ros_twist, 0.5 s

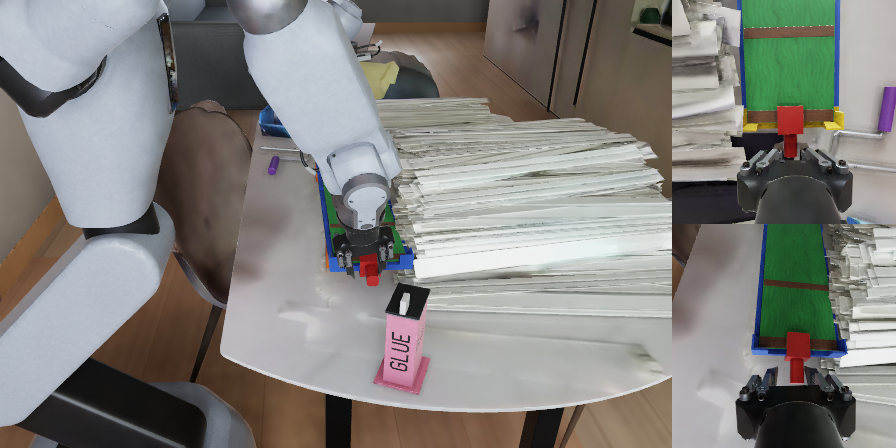R 413 -107 57, 13 47 -88, 99 2 15, 41. L 419 511 56, 0 -1 -100, -100 -2 0, 20. Camera 300 -928 604, 7 87 -48, 100 -7 1

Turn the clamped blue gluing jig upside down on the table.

right_twist: {linear: {x: 0.001, y: 0.002, z: 0.000}, angular: {x: 0.22, y: 0.27, z: 0.02}}
right_gripper: {position: 0.042}
left_twist: {linear: {x: 0.000, y: 0.001, z: 0.000}, angular: {x: 0.00, y: 0.00, z: 0.00}}
left_gripper: {position: 0.006}
